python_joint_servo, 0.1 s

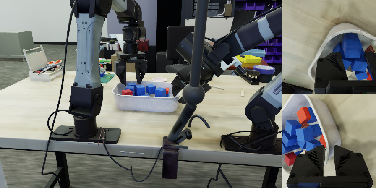R joints 64 59 27 -20 24 94, 193 -28 58, 62 32 -72, -40 -66 -64, 17. L joints -16 102 81 -70 0 -41, 309 160 78, -2 1 -100, 44 -90 -1, 46. Camera -547 22 349, 93 10 -36, 11 -99 0
right.servo_j([1.120, 1.026, 0.473, -0.354, 0.425, 1.644])
right.gripper.move(0.017)
left.servo_j([-0.278, 1.779, 1.419, -1.227, -0.002, -0.723])
left.gripper.move(0.046)

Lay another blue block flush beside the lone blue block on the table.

right.gripper.move(0.016)
left.servo_j([-0.279, 1.785, 1.378, -1.170, 0.001, -0.714])
left.gripper.move(0.045)
